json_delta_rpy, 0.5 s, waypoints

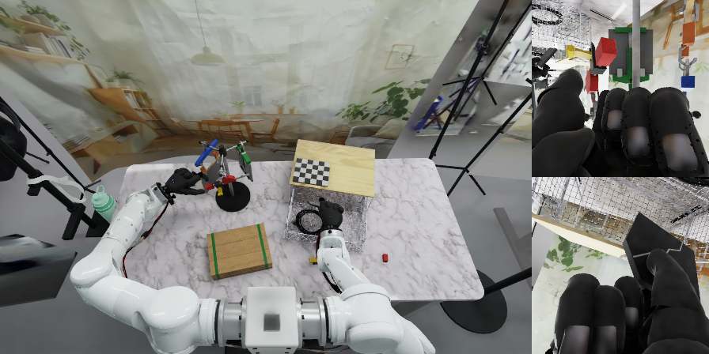R 456 -214 210, 65 31 -70, -76 38 -53, 5, tips 11 -133 188, 20 -139 178, 11 -119 114, 15 -111 103, 21 -115 96. L 518 252 296, 5 -76 -64, 81 -35 47, 31, tips -31 136 201, -22 165 201, -11 118 119, -7 115 105, 2 117 92. Camera -119 -7 1290, 56 2 -83, -1 -100 -3

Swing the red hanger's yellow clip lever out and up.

{"right": {"position": {"x": -29.2, "y": -99.2, "z": -72.0}, "rotation": {"roll": -14.9, "pitch": 1.3, "yaw": -14.8}, "grip": 0.00, "thumb": {"thumb_x": -0.4, "thumb_y": -0.3, "thumb_z": 0.0}, "index": {"index_x": 0.0, "index_y": -0.1, "index_z": 0.1}}, "left": {"position": {"x": 14.4, "y": 12.2, "z": -8.6}, "rotation": {"roll": -11.6, "pitch": 18.1, "yaw": 5.3}, "grip": 0.37, "index": {"index_x": 0.1, "index_y": -0.1, "index_z": 0.0}, "little": {"little_x": 0.0, "little_y": 0.0, "little_z": -0.1}}}
